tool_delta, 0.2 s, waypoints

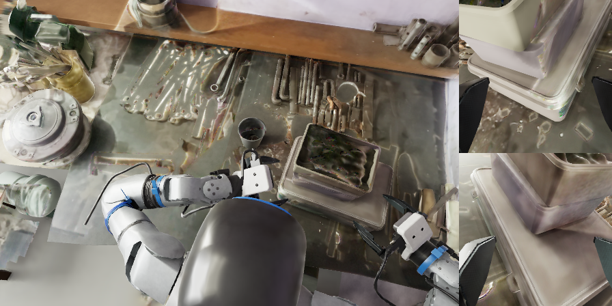R 301 620 165, -52 35 78, 76 -23 60, 81. L 111 619 234, 90 34 26, 18 24 -95, 81. Camera 740, 0 90 44, 100 0 0

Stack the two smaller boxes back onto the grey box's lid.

done
